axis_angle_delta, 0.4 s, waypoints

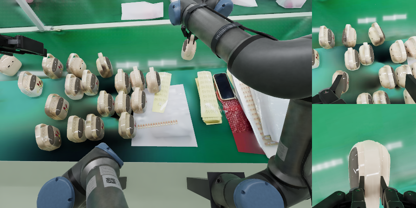R 732 -181 125, 0 0 -100, -19 -98 0, 22. L 370 354 430, 48 0 -87, -2 -100 -1, 88. Camera 72 3 762, 41 1 -91, 1 -100 0

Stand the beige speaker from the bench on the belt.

right position: 0.0 0.0 -1.5; rotation: -0.73 0.68 -0.05 0.1; gripper: 0.0
